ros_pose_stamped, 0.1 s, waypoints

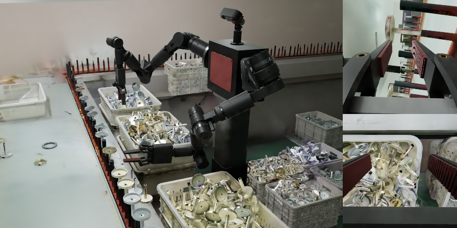R 435 -446 224, -2 -1 -100, -1 -100 1, 86. L 550 124 150, 100 -1 8, 8 -7 -99, 34. Camera 904 1671 935, -33 -88 -34, -94 35 0
right_pose: {position: {x: 0.4347, y: -0.4462, z: 0.2238}, orientation: {x: 1.000, y: -0.006, z: -0.011, w: 0.006}}
right_gripper: {position: 0.0856}
left_pose: {position: {x: 0.5503, y: 0.1240, z: 0.1499}, orientation: {x: -0.493, y: 0.465, z: -0.540, w: 0.499}}
left_gripper: {position: 0.0342}

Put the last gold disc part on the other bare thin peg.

right_pose: {position: {x: 0.4349, y: -0.4464, z: 0.2239}, orientation: {x: 1.000, y: -0.006, z: -0.011, w: 0.007}}
left_pose: {position: {x: 0.5463, y: 0.1313, z: 0.1453}, orientation: {x: -0.547, y: 0.388, z: -0.609, w: 0.424}}
left_gripper: {position: 0.0354}
